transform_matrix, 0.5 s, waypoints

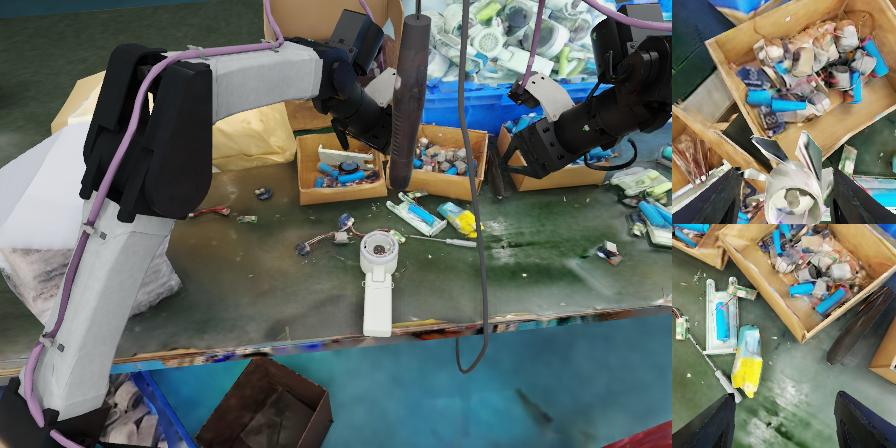R 434 -197 147, 40 45 -80, 67 -74 -8, 52. L 525 -9 105, 41 -46 -78, -66 -74 9, 45. Camera -81 4 569, 66 10 -75, 9 -99 -4
right matrix: 0.626 0.668 0.403 0.434 0.504 -0.740 0.445 -0.197 0.596 -0.076 -0.800 0.147; gripper: 0.052
left matrix: 0.624 -0.665 0.412 0.525 -0.484 -0.742 -0.464 -0.009 0.614 0.090 -0.785 0.105; gripper: 0.045

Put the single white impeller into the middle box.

right matrix: 0.651 0.580 0.490 0.412 0.457 -0.815 0.356 -0.245 0.606 -0.007 -0.795 0.164
left matrix: 0.490 -0.792 0.364 0.541 -0.541 -0.604 -0.585 -0.070 0.683 0.090 -0.725 0.099; gripper: 0.042
